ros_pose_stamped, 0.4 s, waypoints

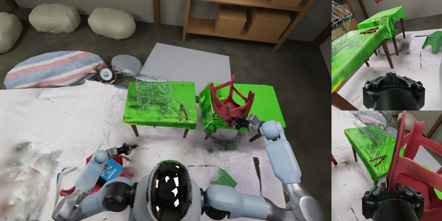R 489 -373 769, 50 45 -74, 80 -56 20, 25. L 349 247 475, 46 -72 -52, -89 -37 -28, 0. Camera -4 18 1773, 47 2 -88, 7 -100 1
right_pose: {position: {x: 0.4894, y: -0.3733, z: 0.7695}, orientation: {x: -0.812, y: -0.460, z: -0.351, w: 0.076}}
right_gripper: {position: 0.0245}
left_pose: {position: {x: 0.3490, y: 0.2474, z: 0.4754}, orientation: {x: 0.686, y: -0.538, z: 0.464, w: 0.160}}
left_gripper: {position: 0.0000}

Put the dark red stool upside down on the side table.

right_pose: {position: {x: 0.6268, y: -0.3855, z: 0.6900}, orientation: {x: -0.829, y: -0.312, z: -0.463, w: 0.016}}
right_gripper: {position: 0.0000}
left_pose: {position: {x: 0.3491, y: 0.2475, z: 0.4754}, orientation: {x: 0.685, y: -0.538, z: 0.463, w: 0.161}}
